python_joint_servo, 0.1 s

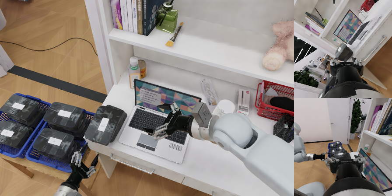R joints 19 40 -65 108 73 -21 -20, 475 47 304, 23 83 -50, 96 -26 1, 102. L joints 70 -23 41 -114 -12 15 -65, 384 270 72, 97 -3 -24, -21 -58 -78, 73. Camera 87 -55 1003, 55 16 -82, 27 -96 0
right.servo_j([0.326, 0.696, -1.142, 1.883, 1.277, -0.371, -0.343])
right.gripper.move(0.102)
left.servo_j([1.219, -0.405, 0.719, -1.987, -0.217, 0.259, -1.132])
left.gripper.move(0.073)

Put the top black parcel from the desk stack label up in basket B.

left.servo_j([1.166, -0.413, 0.785, -1.978, -0.030, 0.634, -1.076])
left.gripper.move(0.074)
